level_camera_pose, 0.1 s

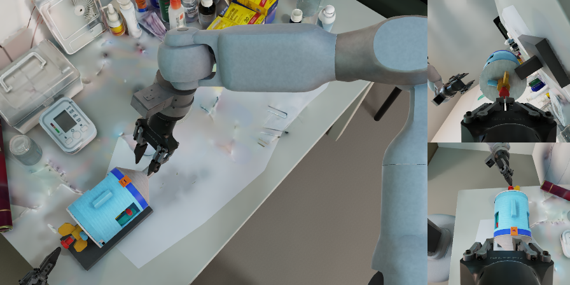R -143 1021 330, -34 87 -36, -69 3 72, 34. L -342 1161 179, 58 -14 81, -41 81 43, 4. Camera 1280, 0 94 35, 100 0 0
R464755332466587464431503572034 L414790295558486581459581543004

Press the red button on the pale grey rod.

L414790295558486580460581543000
